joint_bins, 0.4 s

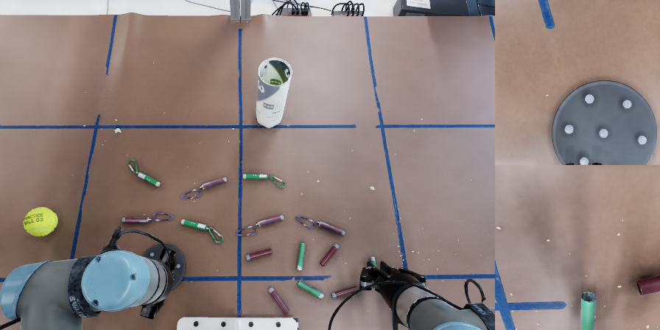R joints -3 -100 122 -70 63 -85, 220 -322 29, 43 -2 -90, 3 100 0, 28. L joints -9 -109 -114 -93 -96 -159, 195 154 33, 0 -1 -100, 96 -28 0, 22. Camera 186 -20 795, 35 -1 -94, -2 -100 1

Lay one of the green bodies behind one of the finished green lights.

128 129 126 130 128 128 83 128 128 130 126 128 128 66
